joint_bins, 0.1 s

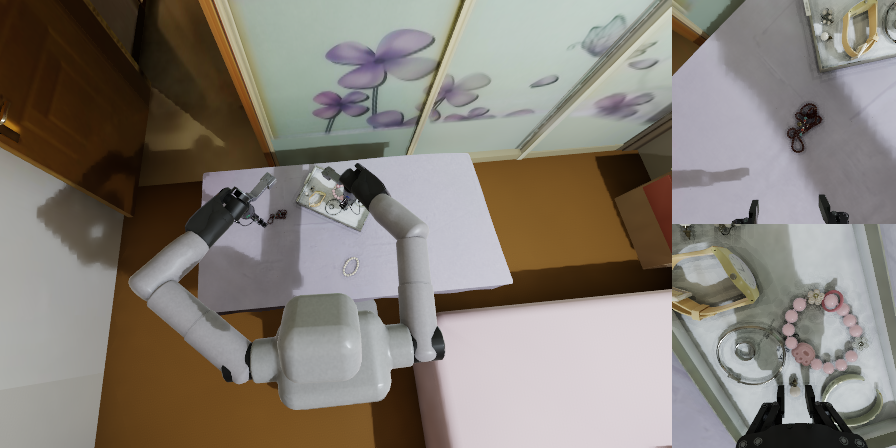R joints 87 6 -130 -41 104 59 14, 550 -110 20, 3 1 -100, 59 -81 1, 22. L joints -102 46 119 -87 -90 63 -3, 493 261 116, 15 2 -99, -65 -75 -11, 69. Camera 44 -22 1285, 32 -2 -95, -9 -100 -1

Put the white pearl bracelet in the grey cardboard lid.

135 131 130 122 131 132 126 85 128 128 128 128 128 128 128 254
